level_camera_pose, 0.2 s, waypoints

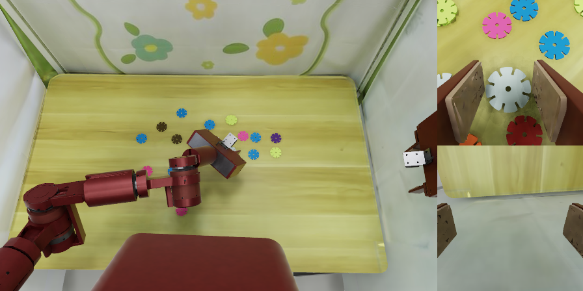R 404 660 213, 1 100 2, 6 -2 100, 74. L 36 887 351, 39 82 42, 73 0 -68, 32. Camera 930, 0 93 38, 100 0 0
R601665303501600502506498600074 L509722338539582542573500432032

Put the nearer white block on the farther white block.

L494723343535582545579499439025
